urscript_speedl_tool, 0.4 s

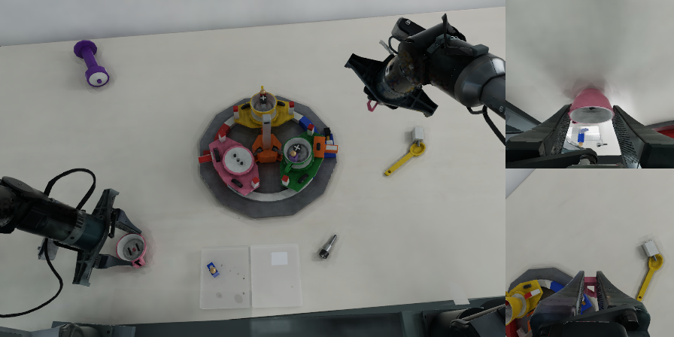R 213 565 419, 1 92 40, 83 21 -51, 16. L -256 662 162, 49 87 -7, 14 0 99, 55. Camera 695, -4 90 43, 100 4 0

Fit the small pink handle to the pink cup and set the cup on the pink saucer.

speedl(in_tool([-0.036, -0.100, -0.031, 0.26, 0.24, -0.60]), a=5) # right
rq_move(255) # right
speedl(in_tool([0.000, 0.000, 0.000, 0.00, 0.00, 0.00]), a=5) # left
rq_move(218) # left
